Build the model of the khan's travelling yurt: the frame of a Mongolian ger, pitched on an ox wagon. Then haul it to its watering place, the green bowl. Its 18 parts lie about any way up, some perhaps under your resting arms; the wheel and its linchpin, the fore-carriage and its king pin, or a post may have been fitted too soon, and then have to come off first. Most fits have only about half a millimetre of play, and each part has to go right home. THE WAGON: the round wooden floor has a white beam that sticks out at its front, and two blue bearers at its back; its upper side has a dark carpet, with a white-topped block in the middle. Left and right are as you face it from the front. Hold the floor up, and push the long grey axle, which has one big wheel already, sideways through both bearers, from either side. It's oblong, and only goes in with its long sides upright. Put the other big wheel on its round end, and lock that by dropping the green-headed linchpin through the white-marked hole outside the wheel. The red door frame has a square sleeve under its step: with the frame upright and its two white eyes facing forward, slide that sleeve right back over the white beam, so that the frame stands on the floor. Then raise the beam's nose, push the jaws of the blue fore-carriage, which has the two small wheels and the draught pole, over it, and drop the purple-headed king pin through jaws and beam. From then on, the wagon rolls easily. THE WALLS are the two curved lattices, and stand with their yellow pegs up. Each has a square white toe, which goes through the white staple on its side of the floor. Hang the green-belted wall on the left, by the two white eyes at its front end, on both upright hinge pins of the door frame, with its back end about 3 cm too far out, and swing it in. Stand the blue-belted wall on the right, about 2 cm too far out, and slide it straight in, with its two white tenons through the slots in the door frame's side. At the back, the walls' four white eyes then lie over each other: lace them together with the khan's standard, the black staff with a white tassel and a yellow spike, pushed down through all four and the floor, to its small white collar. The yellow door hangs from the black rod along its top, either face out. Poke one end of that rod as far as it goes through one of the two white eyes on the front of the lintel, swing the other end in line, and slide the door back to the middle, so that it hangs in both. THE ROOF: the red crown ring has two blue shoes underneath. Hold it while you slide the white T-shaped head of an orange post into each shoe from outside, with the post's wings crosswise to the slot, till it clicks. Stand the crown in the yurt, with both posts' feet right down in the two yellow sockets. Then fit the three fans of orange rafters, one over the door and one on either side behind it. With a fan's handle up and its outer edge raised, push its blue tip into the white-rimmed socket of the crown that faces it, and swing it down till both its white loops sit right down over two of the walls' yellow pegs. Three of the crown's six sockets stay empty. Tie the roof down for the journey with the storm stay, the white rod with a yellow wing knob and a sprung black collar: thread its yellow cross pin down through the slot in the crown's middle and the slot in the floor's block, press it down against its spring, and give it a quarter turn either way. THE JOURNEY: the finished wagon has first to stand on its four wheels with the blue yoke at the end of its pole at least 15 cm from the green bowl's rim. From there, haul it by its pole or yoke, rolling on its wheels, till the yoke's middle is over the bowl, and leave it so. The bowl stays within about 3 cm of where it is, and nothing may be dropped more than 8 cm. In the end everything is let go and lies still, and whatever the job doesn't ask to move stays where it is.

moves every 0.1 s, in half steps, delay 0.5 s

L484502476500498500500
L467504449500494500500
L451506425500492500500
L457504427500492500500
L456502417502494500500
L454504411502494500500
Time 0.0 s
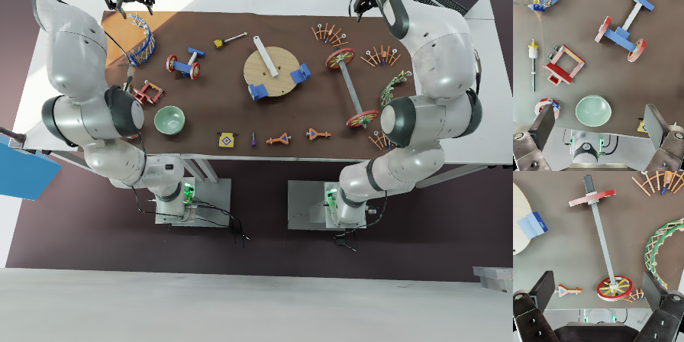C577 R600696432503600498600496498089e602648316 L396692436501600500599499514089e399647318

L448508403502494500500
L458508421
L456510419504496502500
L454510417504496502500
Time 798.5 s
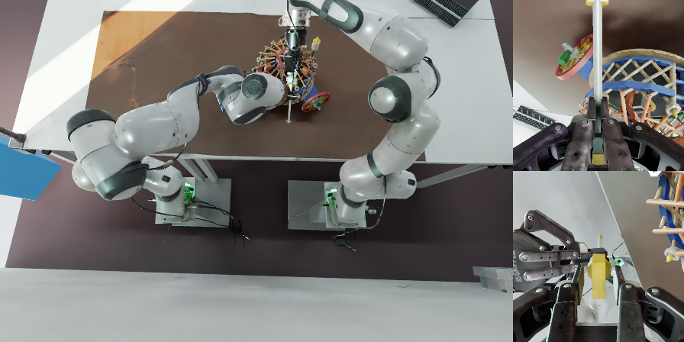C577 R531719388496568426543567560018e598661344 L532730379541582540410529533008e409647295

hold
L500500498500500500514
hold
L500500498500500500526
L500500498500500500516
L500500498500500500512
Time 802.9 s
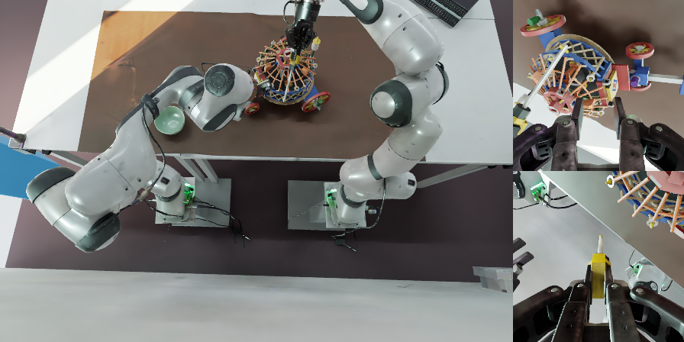C577 R531699401478579443583546532014e598657338 L496706369525587543410537477034e389659263

R485444534502556482490 L408472502494440488500
R485448534502556482490 L408474500494440488500
R487450536504556480490 L408476500496440488500
R489454536504556478490 L408476502496440490500
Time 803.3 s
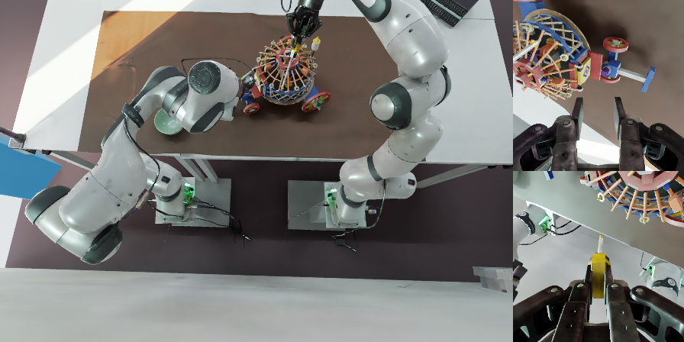C577 R531691406473584454593535511014e598656336 L483701367517588543421539453034e388665255

R493458536506554476490 L408476502496440490500
R493462536506554476490 L406476502496440490500
R493464536506556478490 L406474502496440490500
R495468536506556478490 L406474504498440490500
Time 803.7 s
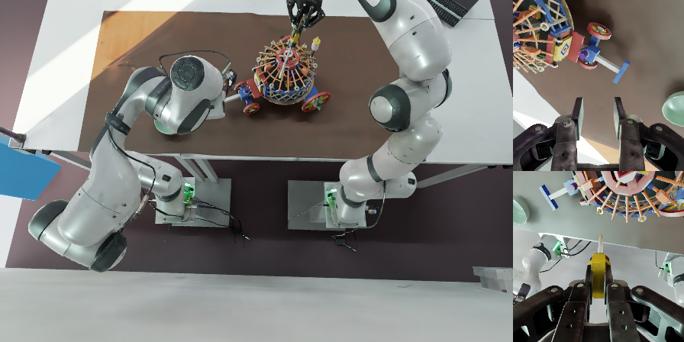C577 R530684410470588464595527487014e597655334 L469698365511590542438539432034e388670248

R497470534506556478490 L406474504498438490500
R497472532506556476490 L404474504498438492500
R495474532506556478490 L402474504498438494500
R495476532508556478490 L400474504498438494500
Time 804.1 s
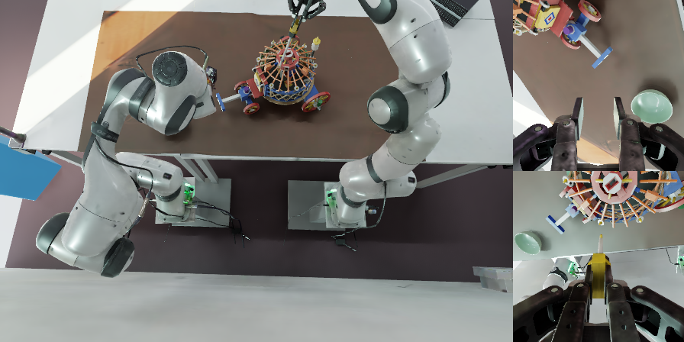C577 R529678414472593475591518464014e595655333 L456695363505592540461538416034e390675243

R493480532506556480490 L398472504500436496500e562518485
R495486532506558480490 L396472504500436496500e564514489
R493488532506558480490 L394472504500436498500
R493494530504558480490 L394474502500436498500
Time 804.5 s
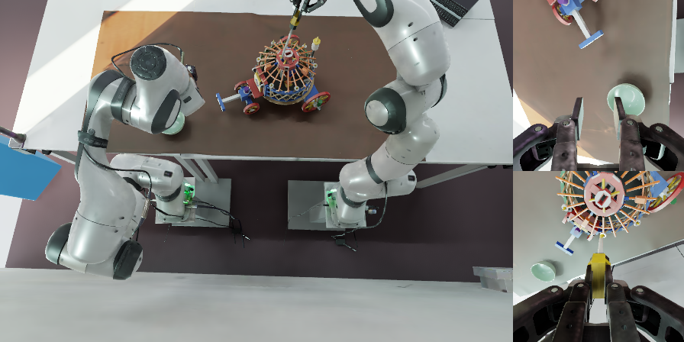C577 R530674418478596486581510442014e593655333 L444694362502593536486536408034e394679240

R491498528504556480490 L394474502498436498500
R491518526502552484490 L394476500498436498500
R492534524502548486490 L394476500498436498500
R496534520498534490490 L394478498498436498500
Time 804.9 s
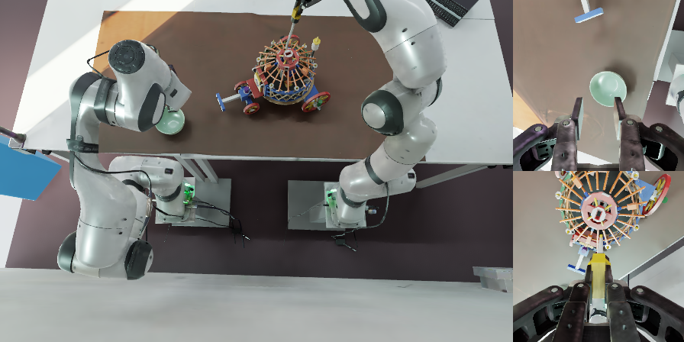C577 R531670420486599497564506423014e590655333 L431693360498595532513532406034e400682237

R496528518498524494490 L394478498498434498500
R494520514498516496490 L394480496496434498500
R492516512500512496490 L394480496496434498500
R492514510500510496490 L392482496496434498500
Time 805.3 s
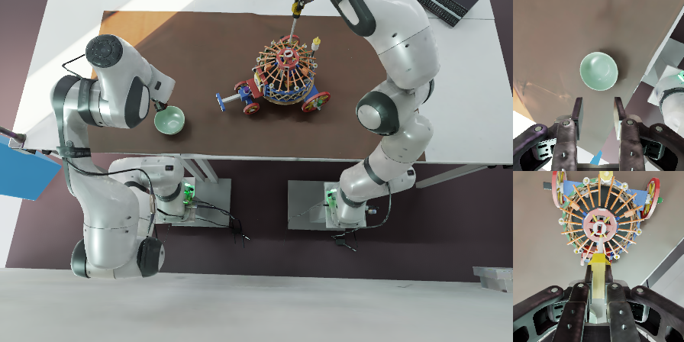C577 R530670423496600503543504410014e587656334 L417692359495596528542527413034e408684237

R490514510500510498490 L392482496494436498500
R490514510498508498490 L390484496494436498500
R494510508 L390486498492436498500
R496504508 L390488500490434498500
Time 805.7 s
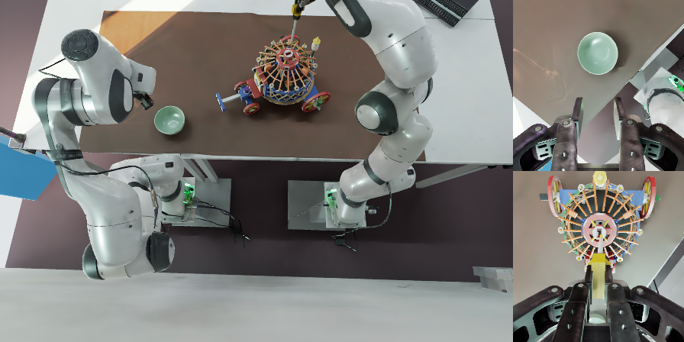C577 R531672423497600503539504408014e587656334 L404692357493597524565522427034e415684238

R498496504 L390490500488434498500
R500492502 L388490500488434496500
R502492498 L386490500488434496500
R502494496 L386490498488436496500
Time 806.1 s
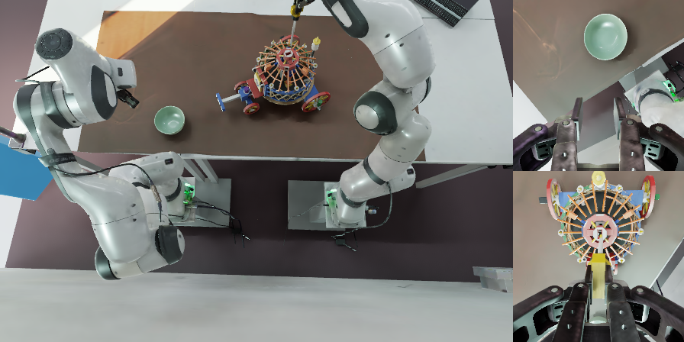C577 R530674424499600503536503407014e586657335 L393692356493597521581518444034e421683241

R502498496 L384490498488436498500
R502500496 L382492498488436498500
L380492500488436498500
L378494502488436498500
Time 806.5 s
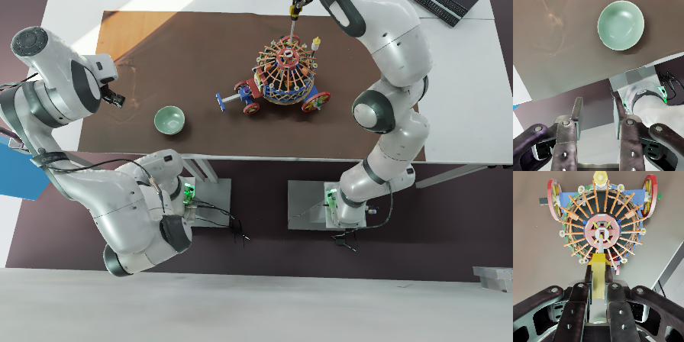C577 R530673425498600503535504406014e585658336 L379694354494599516595510471034e427678246

L376496502488436498500
L380498502488438498500
L388498502488444500500
L398496502488452502500
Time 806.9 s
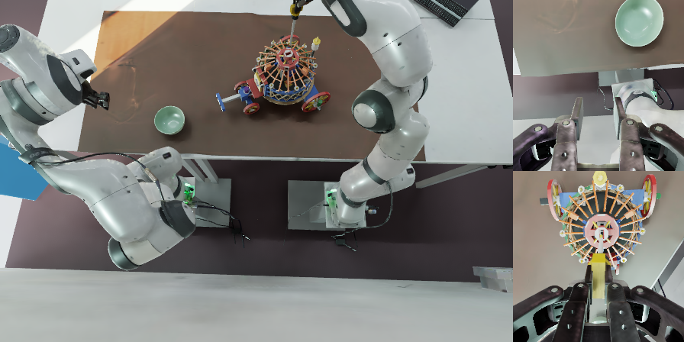C577 R530673425498600503535503406014e585658336 L369695352497599511600504493034e430673253

L420492504488464504500
L428492505490468506500
L432490503490470506500
L432492501492472506500
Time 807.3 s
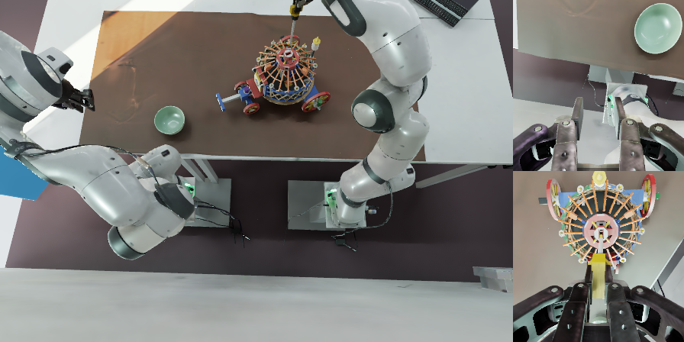C577 R530673425498600502535503406014e585658336 L357697351500600508598498519034e431667260

L432492499492474506500
L434492501492476508500
L436492501490476508500
L436492501490476508500
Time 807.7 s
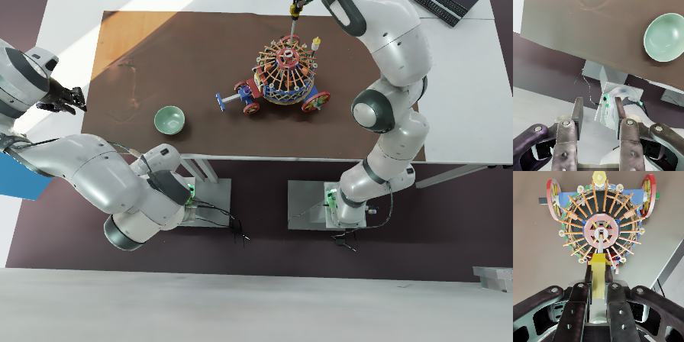C577 R530673425498600502535503406014e585658336 L351698351503600505595496531034e430663266

L438492501490478508500
L444492503492482508500
L448490503492484508500
L452490503492486510500
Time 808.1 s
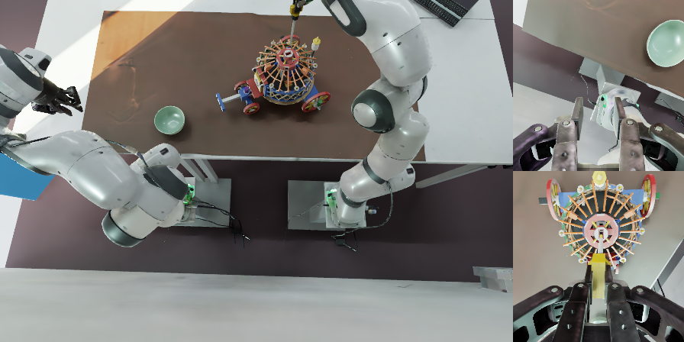C577 R530673425498600502535503406014e585658336 L348699350504600505593495537034e429661268

L456488503492488510500
L456490501492488510500
L456490501492488510500
L462490503494490508500
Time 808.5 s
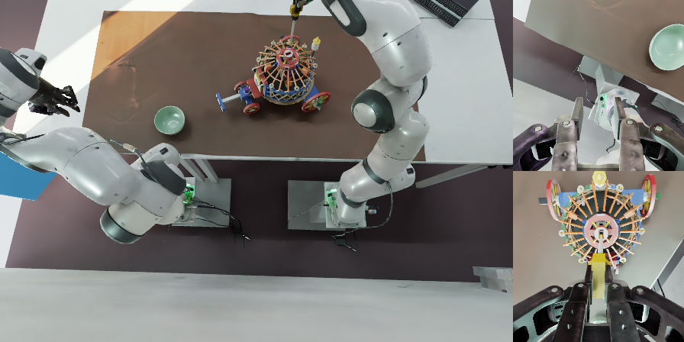C577 R530673425498600502535503406014e585658336 L346699350505600504591494541034e428660270

L474494505494494504500
L488496504
hold
hold
